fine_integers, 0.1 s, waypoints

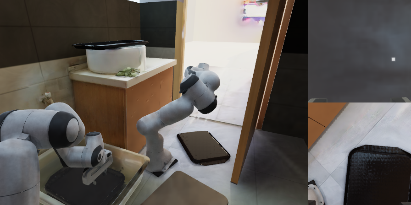R -133 -844 350, 13 12 -98, -73 -66 -18, 78. L 195 -91 90, -3 2 -100, -1 -100 -2, 59. Camera -418 477 864, 40 -83 -38, -90 -44 0
-13316,-84401,35047,-27171,12070,-1055,7800,19528,-9070,8970,-31206,213,442,5862

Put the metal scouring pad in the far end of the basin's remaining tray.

-13342,-84430,35060,-27177,12101,-1062,7790,16013,-8010,9814,-31360,-83,60,5879
